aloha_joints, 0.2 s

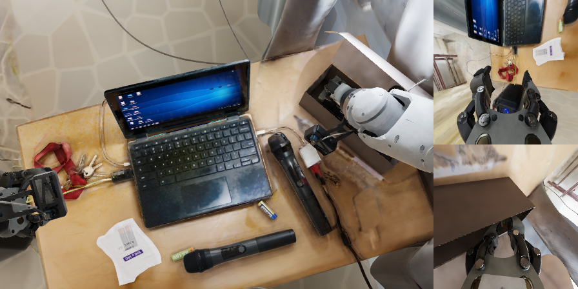R joints -143 39 110 -94 -86 -16 9, 512 -384 75, 54 1 -84, 67 59 44, 12. L joints -44 -14 36 -116 33 -45 -23, 412 215 276, 32 -53 -79, -93 0 -38, 62. Camera 212 -29 1104, 24 -7 -97, -27 -96 0
[-0.769, -0.242, 0.630, -2.022, 0.577, -0.779, -0.404, 0.51, -2.488, 0.678, 1.913, -1.648, -1.500, -0.274, 0.164, 0.10]

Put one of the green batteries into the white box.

[-0.769, -0.242, 0.630, -2.022, 0.577, -0.779, -0.404, 0.51, -2.555, 0.704, 1.933, -1.602, -1.492, -0.243, 0.164, 0.00]
